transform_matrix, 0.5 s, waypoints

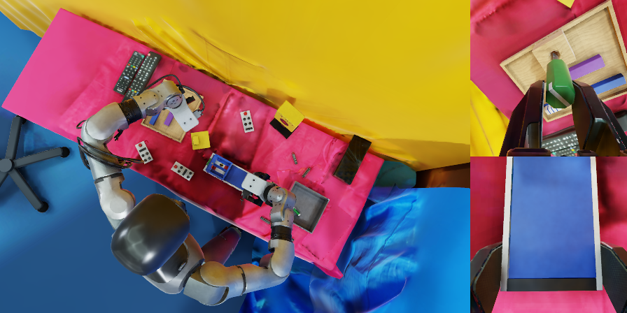R 262 -74 19, -10 60 -79, 99 17 0, 66. L 306 234 116, 4 -1 -100, -95 31 -4, 20. Camera 184 -74 1131, 11 8 -99, 62 -78 0
right matrix: -0.132 0.986 -0.104 0.262 0.783 0.168 0.599 -0.074 0.607 -0.002 -0.794 0.019; gripper: 0.066
left matrix: -0.310 -0.950 0.039 0.306 -0.951 0.310 -0.012 0.234 -0.001 -0.041 -0.999 0.116; gripper: 0.020

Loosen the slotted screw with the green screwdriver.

right matrix: -0.133 0.986 -0.105 0.262 0.783 0.169 0.599 -0.074 0.608 -0.003 -0.794 0.019; gripper: 0.026
left matrix: -0.308 -0.950 0.041 0.307 -0.951 0.308 -0.010 0.235 -0.003 -0.042 -0.999 0.106; gripper: 0.000
